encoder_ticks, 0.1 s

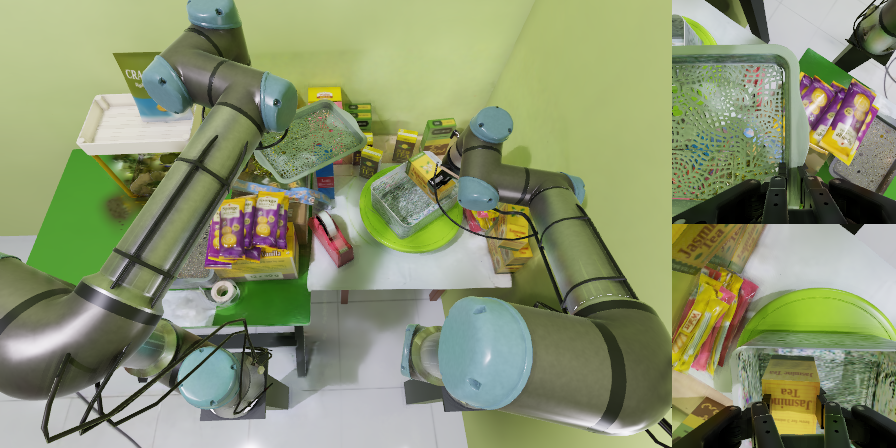R joints 76 -99 122 -126 -84 -47, 477 -260 201, 24 5 -97, -55 83 -9, 45. L joints 63 -93 86 -82 -90 -60, 473 213 382, 0 -1 -100, -54 84 0, 13. Camera -83 43 1013, 48 -1 -88, -3 -100 -1
2910,925,3433,617,1089,1512,45,2768,986,3022,1111,1020,1369,13

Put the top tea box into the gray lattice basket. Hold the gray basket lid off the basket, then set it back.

2904,942,3466,568,1097,1502,35,2768,986,3022,1111,1020,1369,0
